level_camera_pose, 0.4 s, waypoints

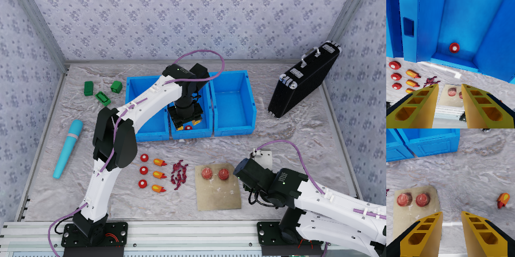R 199 846 329, 0 83 56, 100 2 -3, 32. L -21 812 506, 7 100 0, 93 -6 37, 38. Camera 934, 0 86 52, 100 0 0
R550712332500583556600502497032 L495703376507600500593494537038

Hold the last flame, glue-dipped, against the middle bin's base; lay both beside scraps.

R566711333516583554596500472032 L496706384502600503599498517037
